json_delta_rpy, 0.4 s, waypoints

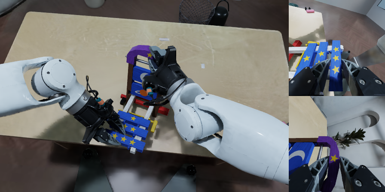R 539 -26 250, 79 56 -25, 34 -7 94, 23. L 308 32 126, -32 -67 -67, -95 18 27, 27. Camera 181 -62 745, 41 7 -91, 17 -99 0

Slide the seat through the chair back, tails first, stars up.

{"right": {"rotation": {"roll": 0.1, "pitch": -0.1, "yaw": 0.0}, "grip": 0.00}, "left": {"position": {"x": 9.7, "y": -2.1, "z": -4.7}, "rotation": {"roll": 0.1, "pitch": 0.1, "yaw": 0.0}, "grip": 0.00}}
